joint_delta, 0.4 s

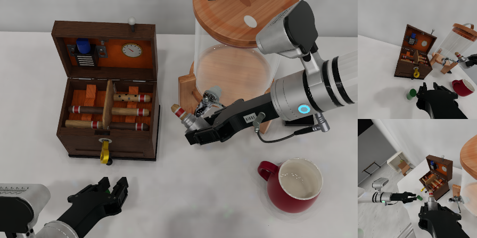R joints 42 79 -117 -79 108 62 -23, 363 -38 214, 5 72 -69, 73 -50 -47, 34. L joints 24 -108 130 122 -11 -37 -28, 308 108 124, 69 -38 -61, -16 -91 38, 28. Camera 111 6 768, 44 -2 -90, -4 -100 0

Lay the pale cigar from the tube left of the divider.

R500500500500500500500486 L471444456545419438414499
